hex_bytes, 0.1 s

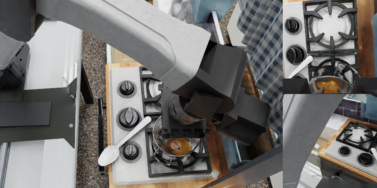R 73 530 179, -5 96 29, 100 4 2, 21. Camera 745, 1 89 46, 100 -1 0

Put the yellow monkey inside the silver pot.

7F58137F97DE7F77F2FFF
